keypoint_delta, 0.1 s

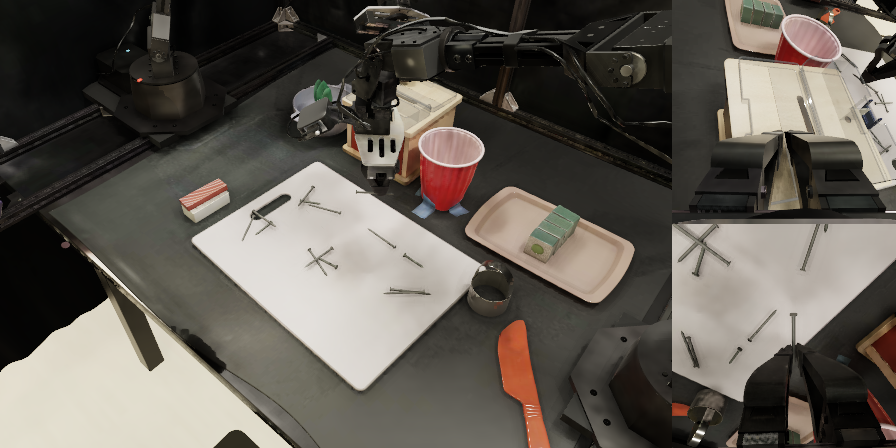R 64 543 613, 0 100 -1, 5 1 100, 2. L 120 495 853, 24 58 -78, -79 -35 -51, 0. Camera 619, 0 71 70, 100 0 0

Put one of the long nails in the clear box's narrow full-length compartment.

R501495503498499507498499498 L498506499494503500495504500
